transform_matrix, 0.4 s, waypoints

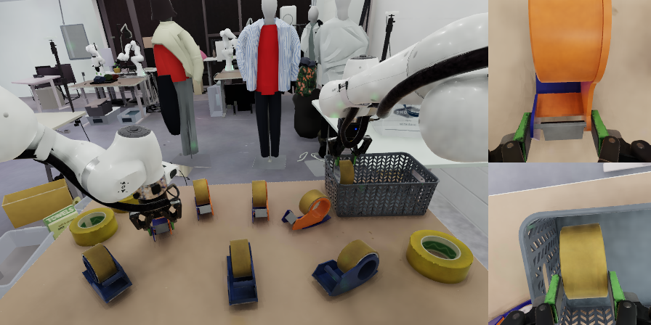R 732 -356 137, 15 -1 -99, -2 -100 1, 45. L 527 240 48, 20 8 -98, 38 -93 0, 54. Camera -93 -56 569, 89 5 -45, 2 -100 -7
right matrix: 0.988 -0.022 0.151 0.732 -0.021 -1.000 -0.010 -0.356 0.151 0.007 -0.989 0.137; gripper: 0.045
left matrix: 0.905 0.375 0.202 0.527 0.366 -0.927 0.082 0.240 0.218 -0.001 -0.976 0.048; gripper: 0.054

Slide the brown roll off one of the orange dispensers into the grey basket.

right matrix: 0.988 -0.022 0.152 0.733 -0.021 -1.000 -0.010 -0.356 0.152 0.006 -0.988 0.113; gripper: 0.058
left matrix: 0.903 0.378 0.206 0.529 0.368 -0.926 0.086 0.240 0.223 -0.002 -0.975 0.033; gripper: 0.076
